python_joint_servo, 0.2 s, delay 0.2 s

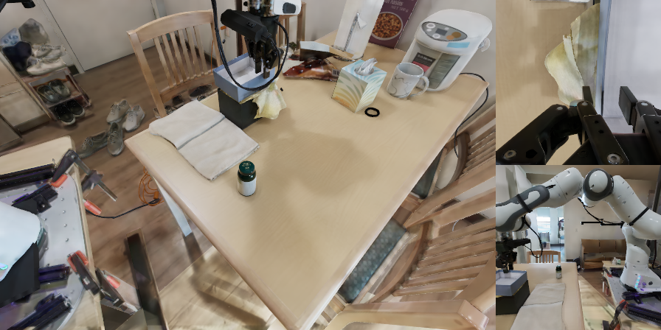R joints 14 45 -3 -77 3 124 1, 730 151 184, 2 1 -100, -19 98 0, 32. Camera 347 -418 586, 31 53 -78, 87 -50 1
arm.servo_j([0.244, 0.783, -0.057, -1.347, 0.046, 2.159, 0.009])
arm.gripper.move(0.032)

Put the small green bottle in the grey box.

arm.servo_j([0.169, 0.504, -0.066, -1.720, 0.044, 2.223, -0.092])
arm.gripper.move(0.048)
